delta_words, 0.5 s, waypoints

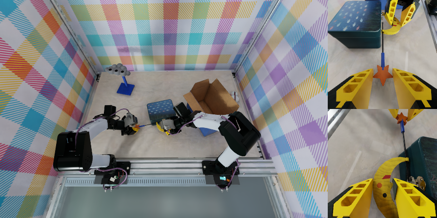R 4 807 331, -67 74 -2, -25 -20 95, 39. L -185 794 341, 75 63 18, 24 -1 -97, 39. Camera 850, -1 86 51, 100 2 0

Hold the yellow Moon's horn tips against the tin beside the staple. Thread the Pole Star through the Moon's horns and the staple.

R near 1 tipaway 0 close 39 L right 26 away 10 tipaway 1 ccw 1 tipright 1 close 39
